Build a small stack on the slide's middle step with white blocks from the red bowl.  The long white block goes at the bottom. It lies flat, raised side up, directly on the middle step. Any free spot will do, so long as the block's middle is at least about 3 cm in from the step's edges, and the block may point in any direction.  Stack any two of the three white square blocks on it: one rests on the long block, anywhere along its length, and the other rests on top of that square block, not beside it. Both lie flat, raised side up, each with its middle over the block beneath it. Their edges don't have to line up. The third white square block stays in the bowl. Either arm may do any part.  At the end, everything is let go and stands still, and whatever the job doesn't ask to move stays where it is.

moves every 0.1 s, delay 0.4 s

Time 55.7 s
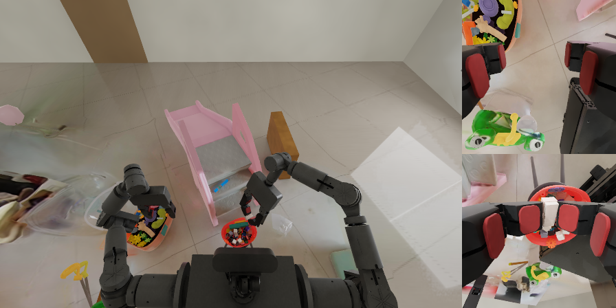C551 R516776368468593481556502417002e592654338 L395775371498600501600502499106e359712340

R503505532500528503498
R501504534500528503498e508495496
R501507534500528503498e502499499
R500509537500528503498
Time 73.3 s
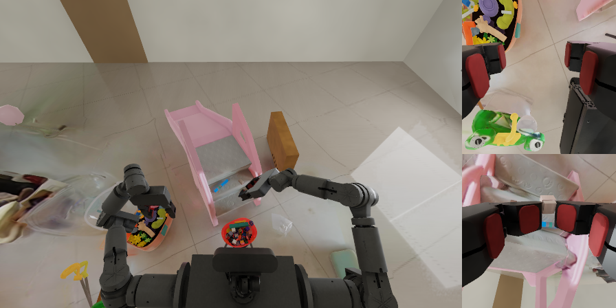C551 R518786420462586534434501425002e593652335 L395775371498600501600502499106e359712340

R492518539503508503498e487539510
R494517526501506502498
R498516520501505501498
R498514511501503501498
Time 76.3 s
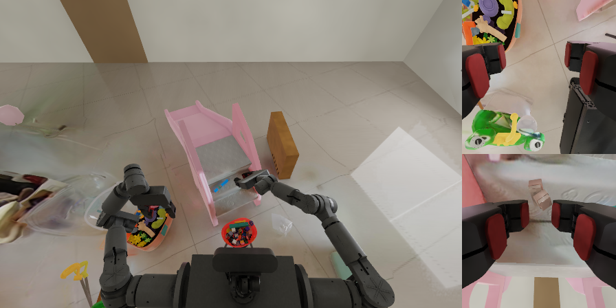C551 R512811454466578552416499446047e576688344 L395775371498600501600502499106e359712340

R502490498
R501494500
hold
hold
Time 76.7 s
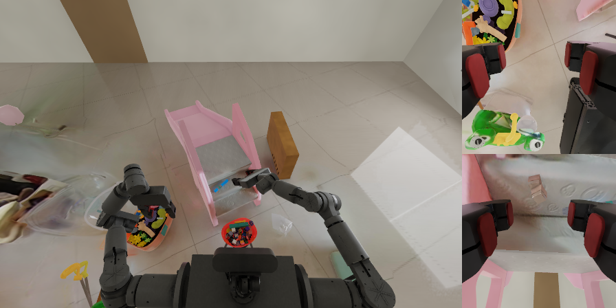C551 R513806452467579552416500446103e576682344 L395775371498600501600502499106e359712340

hold
hold
R504489489499499500500
R508478478
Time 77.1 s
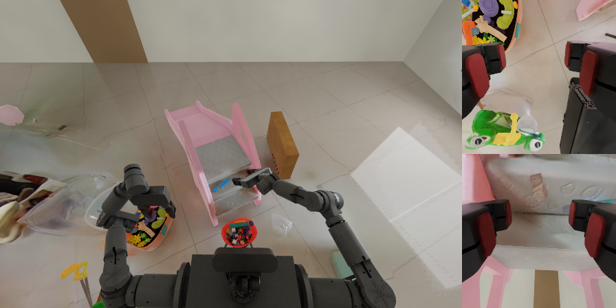C551 R514804452467578553416500446106e577677343 L395775371498600501600502499106e359712340

R509472466498495498500
R508467458497490496500
R509472449496487495500
R507473446495486495500
R503474447495484494500
R500476444496482493500
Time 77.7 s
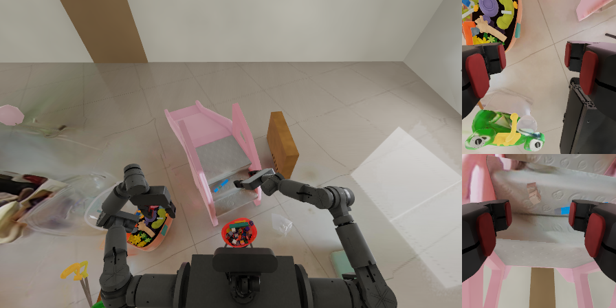C551 R516795440466581548419500441106e582665340 L395775371498600501600502499106e359712340

R492479445498480492500
R485482445498479491500
R478486446499477490500
R472489448501475489500
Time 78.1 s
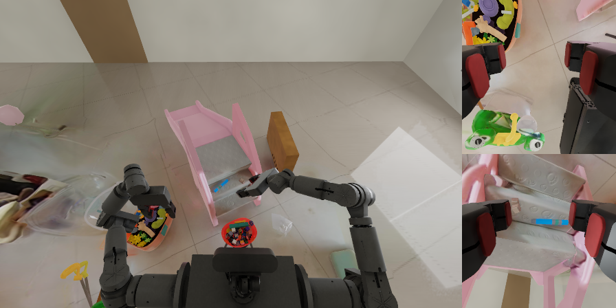C551 R518785420463586536431501427106e592651335 L395775371498600501600502499106e359712340

R467492450501474489500
R467495453501474489500
R470495461502478492500
R476498464501482492500
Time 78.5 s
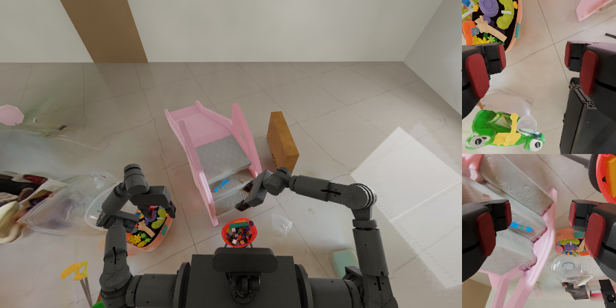C551 R510777394467592520462506408106e592645330 L395775371498600501600502499106e359712340

R481500473501487494500
R486502483501490496500
R493507489500494498500
R498512495
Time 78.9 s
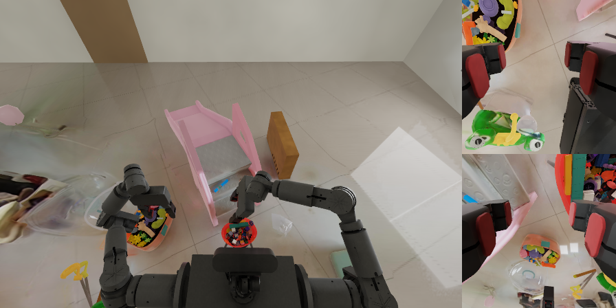C551 R497774376475596511498511401106e579646327 L395775371498600501600502499106e359712340

R499509499
R499505500
hold
hold
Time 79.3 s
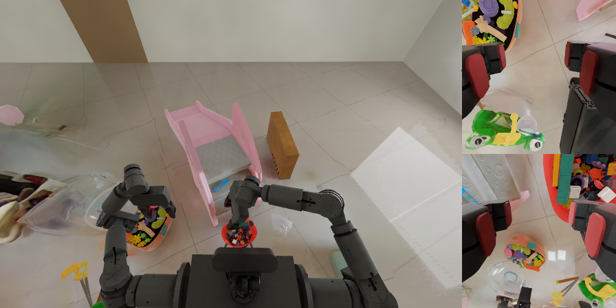C551 R491776369478597509511512401106e572648326 L395775371498600501600502499106e359712340

hold
hold
R500504501
R500509502501499499500
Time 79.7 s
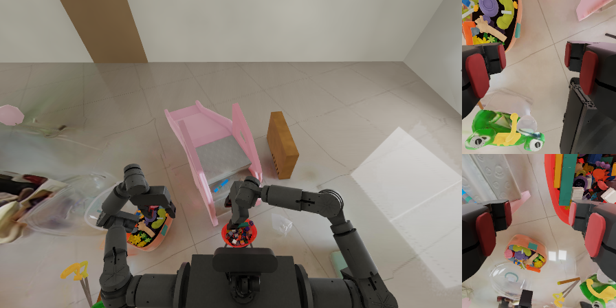C551 R492777370478597510510512401106e572649326 L395775371498600501600502499106e359712340

R500510501
R500509500
R501507500
R500506500
R500503500e503503505
Re504503505
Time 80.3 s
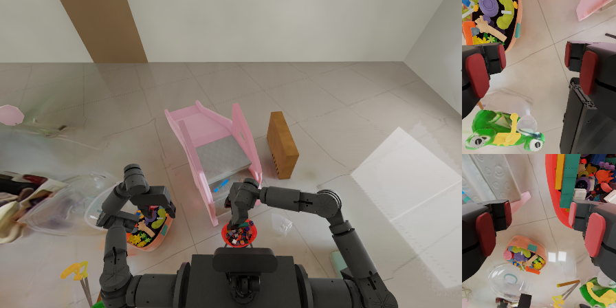C551 R491780370479597510511513401106e571650327 L395775371498600501600502499106e359712340

hold
hold
hold
R502500499499500501500
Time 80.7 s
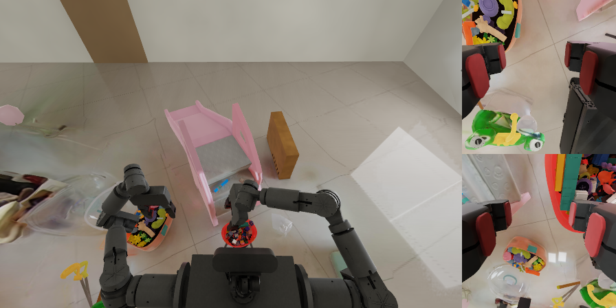C551 R492783370479597510511513402106e571651328 L395775371498600501600502499106e359712340

R505499497
R509499495
R511500493
R512500492
R514500492
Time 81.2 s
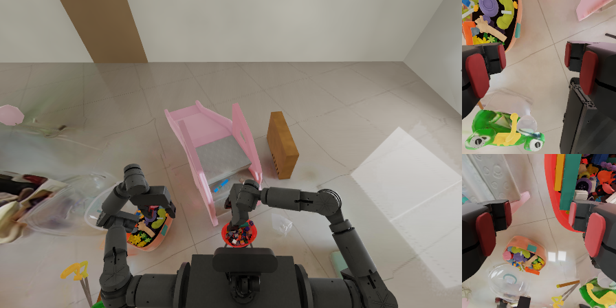C551 R492783370478597510511512401106e573651328 L395775371498600501600502499106e359712340

R515500492
R515500492
R512499494
R510499495e512495501
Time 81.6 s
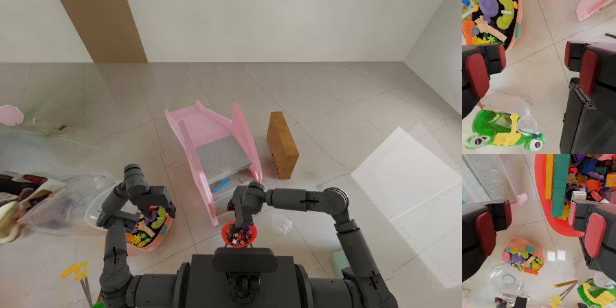C551 R495783367478597509511512401106e576648328 L395775371498600501600502499106e359712340

R508500496e510497502
R506500497
R503499499
hold
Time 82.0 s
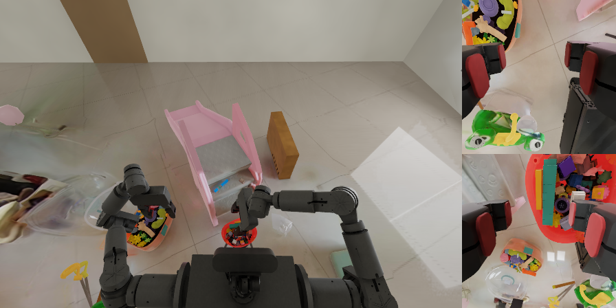C551 R502783363478597509511512401106e581644326 L395775371498600501600502499106e359712340

R501495500
R500490499
R502486497499501502500
R502482494498501504500
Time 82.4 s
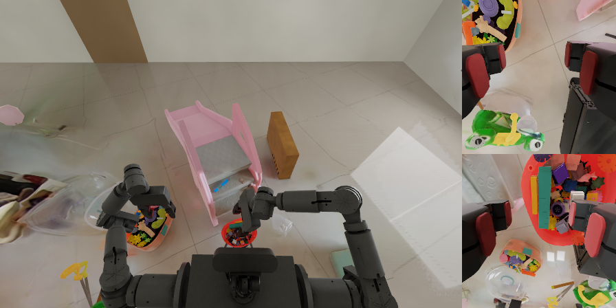C551 R504783362478597509511512401106e583643326 L395775371498600501600502499106e359712340

R504487484494501510500
R507495471491500515500
R506497473492501515500
R507498477492501513500
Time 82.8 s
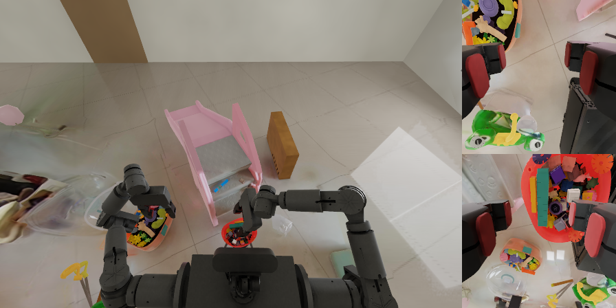C551 R505779361477597508511511401106e588641326 L395775371498600501600502499106e359712340

R504504487495501508500
R501509495498501503500e506504503
R500508498
R500504500
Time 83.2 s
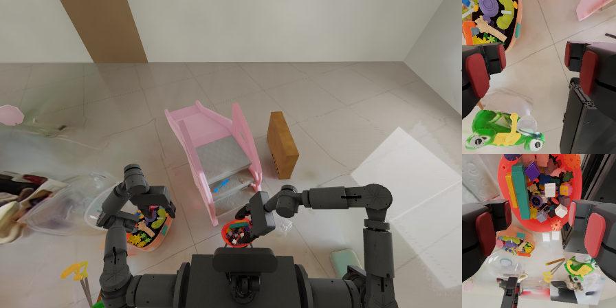C551 R507776351461592500509503400106e606641328 L395775371498600501600502499106e359712340

hold
hold
hold
hold
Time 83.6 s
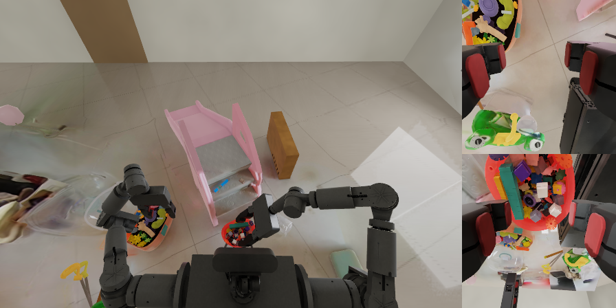C551 R508779348454588496508500400106e613644330 L395775371498600501600502499106e359712340

R500503498501494500460
R501506496501487500460
R501507497500492500489
R501508499500499500486
R500507500500500500494
R500508500500500500505
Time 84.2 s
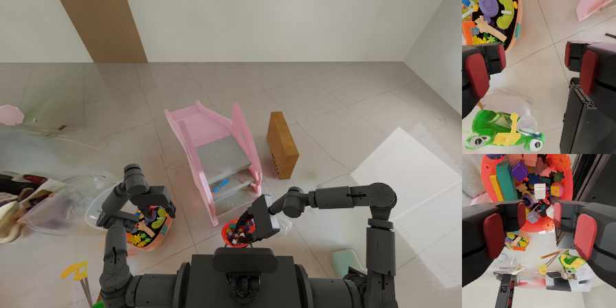C551 R508780347454589494512500401056e613645331 L395775371498600501600502499106e359712340

R500509500500500500507
R500509500
R500505500500500500505
R500505500500500500507
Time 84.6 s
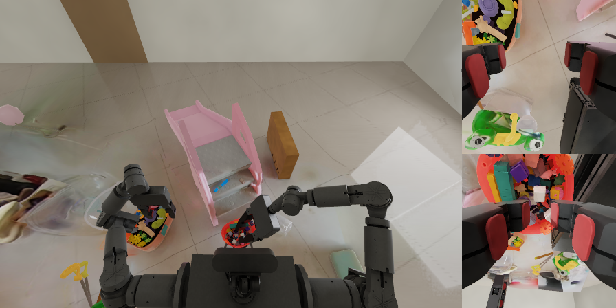C551 R508783346454588491519500402049e614649335 L395775371498600501600502499106e359712340

R500507500
R500507500500500500505
R500506500500500500508
R499504500
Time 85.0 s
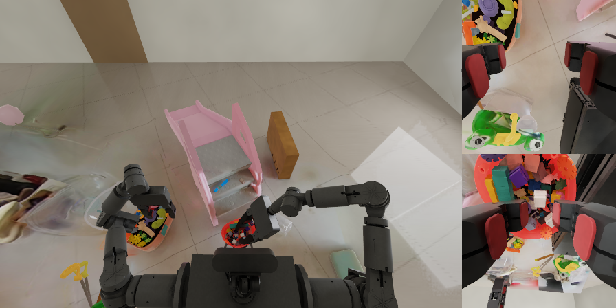C551 R508786346454589491519500402048e613651335 L395775371498600501600502499106e359712340

hold
R500501500500500500506
hold
hold
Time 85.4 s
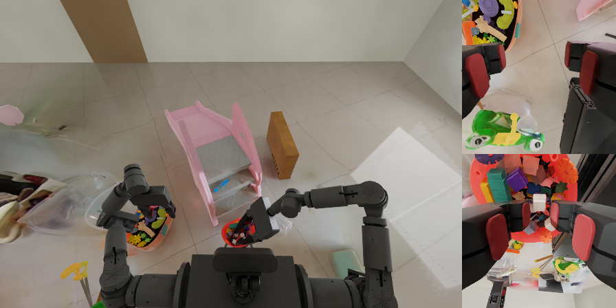C551 R508788346454589491519500402046e612652336 L395775371498600501600502499106e359712340

hold
R500500500500500500505
hold
hold
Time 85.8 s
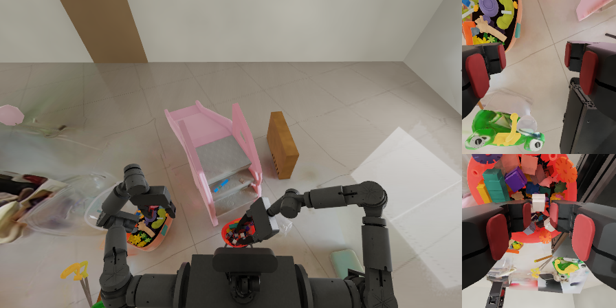C551 R508789346454589491519500402044e612652336 L395775371498600501600502499106e359712340

R500500500500500500505
R500500500500500500506
R500499500500501500460
R501499500500501500460
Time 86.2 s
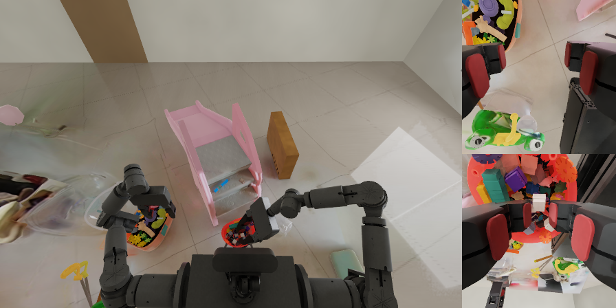C551 R508789346454589491519500402044e612652336 L395775371498600501600502499106e359712340

R501500501500500500489
hold
R500497500
R500495499
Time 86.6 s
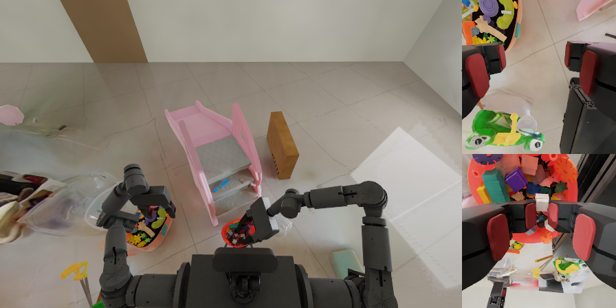C551 R508789346454589491518500402013e612652336 L395775371498600501600502499106e359712340

R500488500
R500482500
R500479500
R501478501
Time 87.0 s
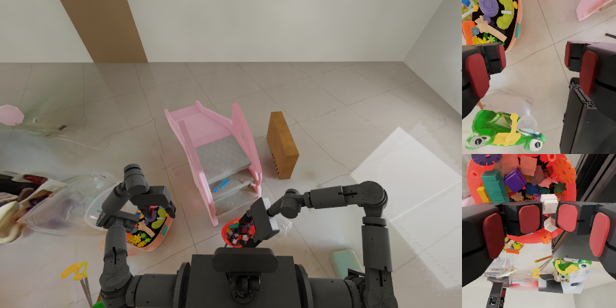C551 R508789346455589491519500402002e612651336 L395775371498600501600502499106e359712340

R500487501
R500496500
hold
hold
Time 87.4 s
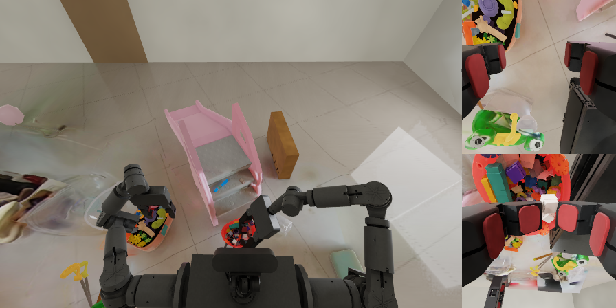C551 R508783345455589491520500402002e613649334 L395775371498600501600502499106e359712340

R503491513499503500498
R506481525499505500498
R509490541500513500498
R511501554500521500498
R511506560500524500498e491491493
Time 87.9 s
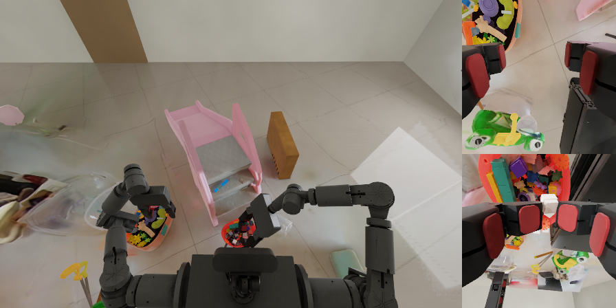C551 R508779345454589491519500402002e614648333 L395775371498600501600502499106e359712340

R511507561500525500498e485492495
R510506562500525500498
R510507562501525501498
R507509561501523501498
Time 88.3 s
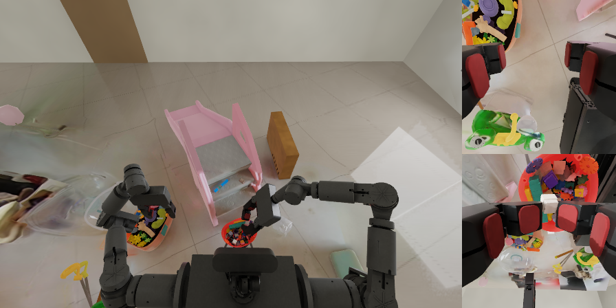C551 R513776365454589501496499400002e616647332 L395775371498600501600502499106e359712340

R504510561501522501498
R500513560502520502498
R497514561503519503498
R493517559503516504498
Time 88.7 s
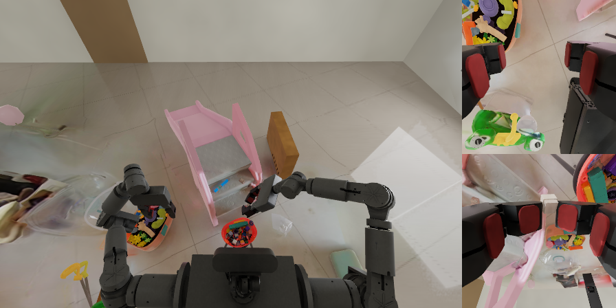C551 R518779392457588519459500409002e608645332 L395775371498600501600502499106e359712340

R490518560504514504498
R488518558504514504498
R488519556504513504498
R488516548504510504498
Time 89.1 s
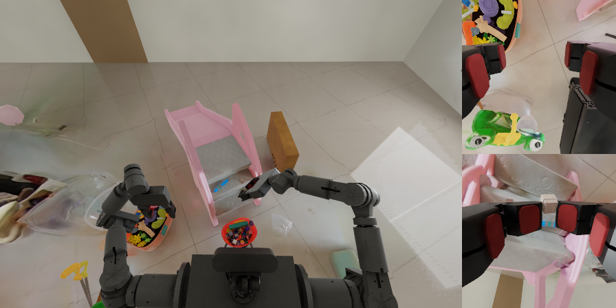C551 R518784419462586534434501425002e595652335 L395775371498600501600502499106e359712340

R489516538503509503498
R493512530502507503498
R495513520501504502498
R498514510
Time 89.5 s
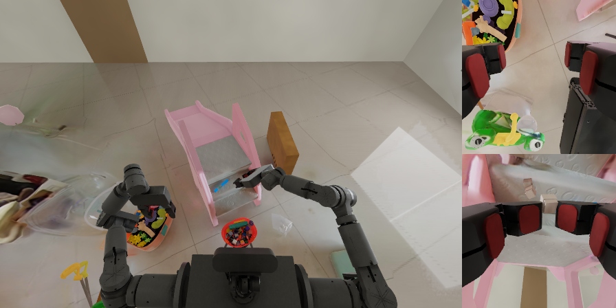C551 R514791443465581547421501439002e583666341 L395775371498600501600502499106e359712340

R500515502
R500509501
R500506500
hold
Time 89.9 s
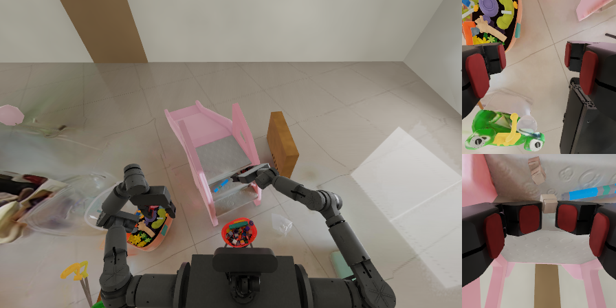C551 R511797455467578552415500447002e577678343 L395775371498600501600502499106e359712340

hold
hold
hold
R504503501
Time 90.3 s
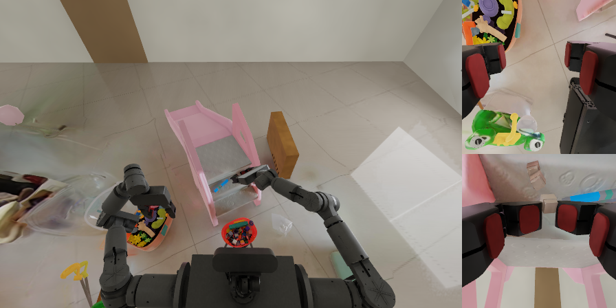C551 R511801455467579552415499447002e576682344 L395775371498600501600502499106e359712340

R508507502500501499498
R505509501
R502510500
R500509499
R500507500
R500505500
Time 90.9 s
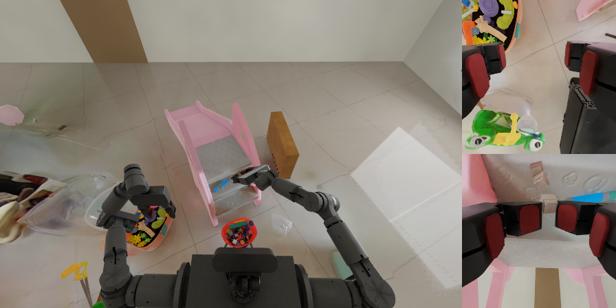C551 R512802455467579552415500447002e577682344 L395775371498600501600502499106e359712340

R500503500
hold
hold
hold
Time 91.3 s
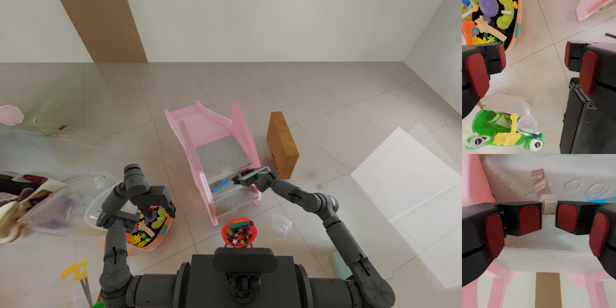C551 R513806455468579552415500447002e576685344 L395775371498600501600502499106e359712340

hold
R500499500500500500540
R500498500500500500540
R501495499500500500540
R501491499500500500540
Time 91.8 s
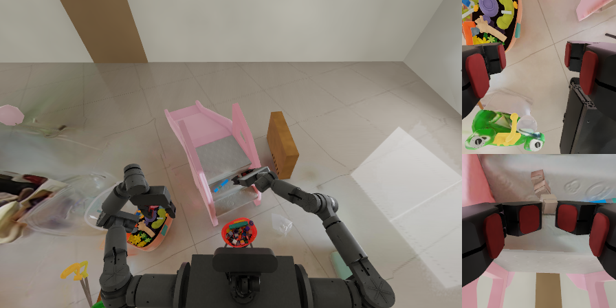C551 R513806455468579552415500447002e576685344 L395775371498600501600502499106e359712340

R502485498501500500540
R503480496500500500528
R503485495500500500514
R503491497
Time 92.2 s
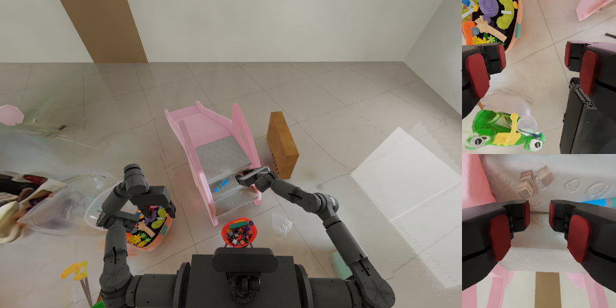C551 R512805455468579552415501447066e576684344 L395775371498600501600502499106e359712340

R501494500
hold
hold
hold
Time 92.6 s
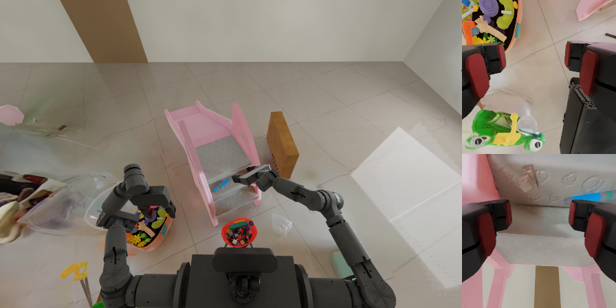C551 R513798454467578553416501447106e577677343 L395775371498600501600502499106e359712340

hold
hold
R507498486503501503500
R514495473506502505500
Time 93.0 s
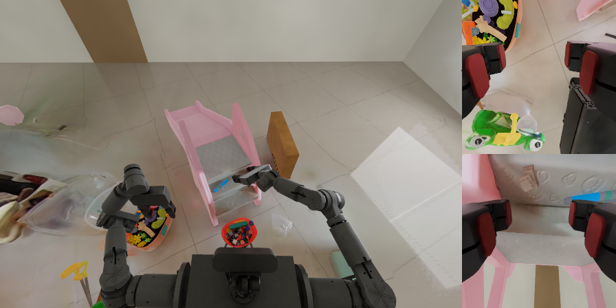C551 R514798453468578553416501447106e577676343 L395775371498600501600502499106e359712340

R518488469509503506500
R525494462509503505500
R519490469509502505500
R512489476508502504500
R512496480505502503500
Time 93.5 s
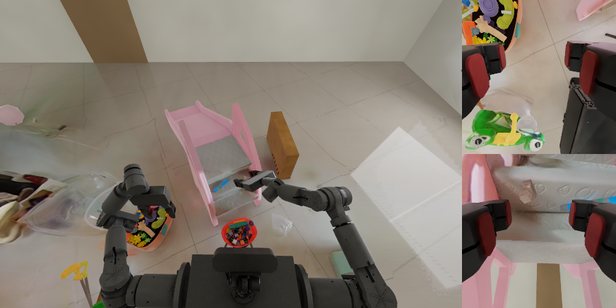C551 R517799446466576556415500448106e576668339 L395775371498600501600502499106e359712340

R508495485504501503500
R503497493
R501499499
hold
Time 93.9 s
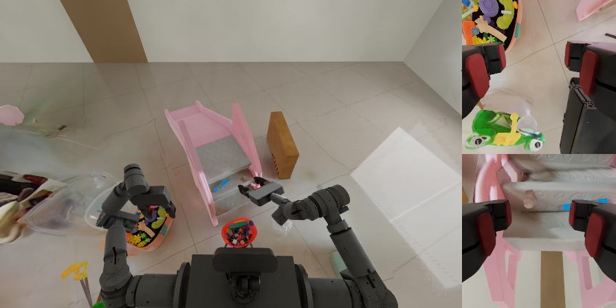C551 R524795432463566566413499451106e565661329 L395775371498600501600502499106e359712340

hold
hold
R512501488498494498500
R523502476496487496500
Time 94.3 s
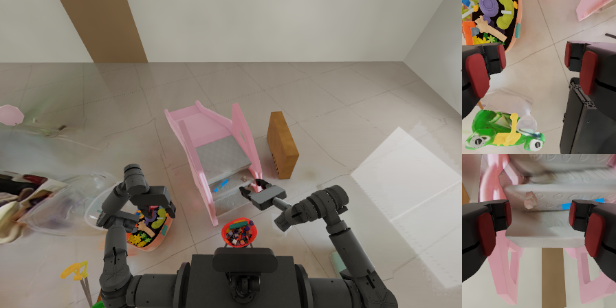C551 R526795428462563568412499452106e565661329 L395775371498600501600502499106e359712340

R533508468495483495500
R536512464494481494500e583486519
R534527467494484494500e573502519
R530540475495488495500
R518550483496493497500
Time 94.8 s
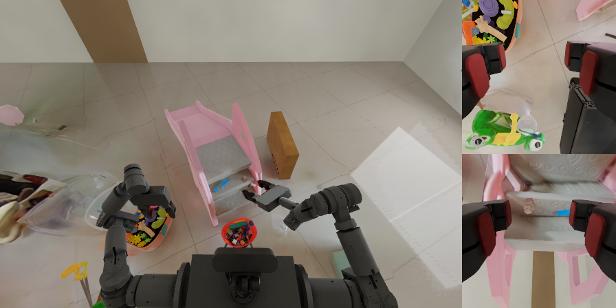C551 R532795422456566561419500441106e576658333 L395775371498600501600502499106e359712340

R511555490498497498500
R507559491498500499500
R505558495498501499500e501550516
R501559497499503499500e498551512
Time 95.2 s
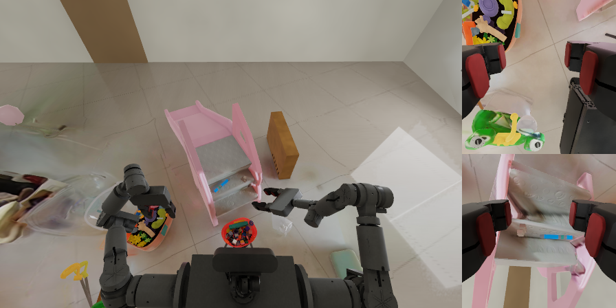C551 R545808410450574545433501426106e600661340 L395775371498600501600502499106e359712340

R497560495498505499500
R493557500499507499500
R488557499499508499500
R487557501499509500500e481554494
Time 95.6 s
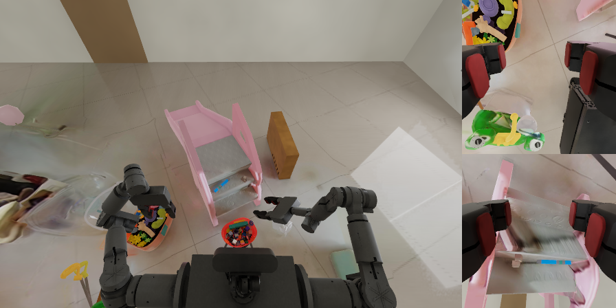C551 R547829406451576543435500424106e601678347 L395775371498600501600502499106e359712340

R484558500499510500500e483557490
R485552500499510500500
R488546502499509500500
R490538499499508500500
